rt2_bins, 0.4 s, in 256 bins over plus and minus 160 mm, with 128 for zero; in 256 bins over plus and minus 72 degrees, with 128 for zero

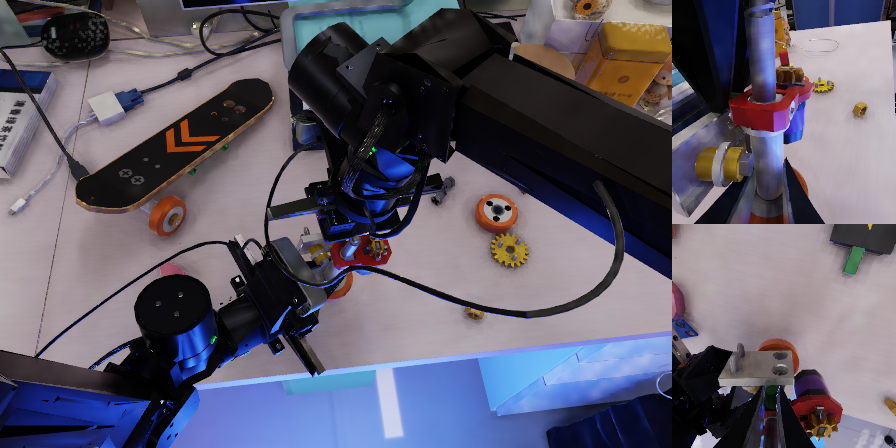R 331 -16 134, 9 21 -97, 20 -96 -19, 8. L 314 -3 75, 49 -85 -19, -87 -46 -19, 18. Camera 77 17 605, 49 -5 -87, -11 -99 0

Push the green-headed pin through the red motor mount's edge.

0 128 127 128 128 128 128 187 127 128 128 128 128 127 255
